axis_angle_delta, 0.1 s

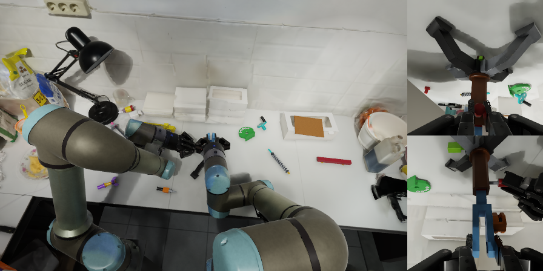R 453 -52 228, 86 9 -51, -10 100 0, 29. L 452 1 125, 5 -87 -50, 99 10 -7, 14. Camera -96 -38 1053, 56 2 -83, 6 -100 2

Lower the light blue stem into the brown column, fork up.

right position: 0.0 0.0 0.0; rotation: 0.03 0.80 -0.60 0.1; gripper: 4.2
left position: 0.0 0.0 0.0; rotation: -0.08 -0.10 -0.99 0.1; gripper: 0.0
